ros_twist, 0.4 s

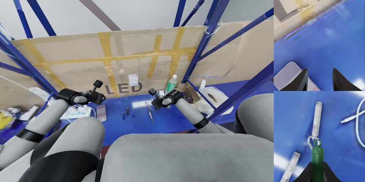R 461 -69 92, 41 26 -88, 61 -79 5, 11. L 460 307 175, 58 -28 -77, -42 -91 1, 26. Base. Camera 66 62 652, 70 1 -72, 0 -100 -1

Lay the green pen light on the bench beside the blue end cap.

right_twist: {linear: {x: -0.034, y: 0.121, z: -0.039}, angular: {x: -0.02, y: 0.07, z: 0.27}}
right_gripper: {position: 0.000}
left_twist: {linear: {x: 0.000, y: 0.000, z: 0.000}, angular: {x: 0.00, y: 0.00, z: 0.00}}
left_gripper: {position: 0.026}
cmd_vel: {linear: {x: 0.000, y: 0.000}, angular: {z: 0.000}}
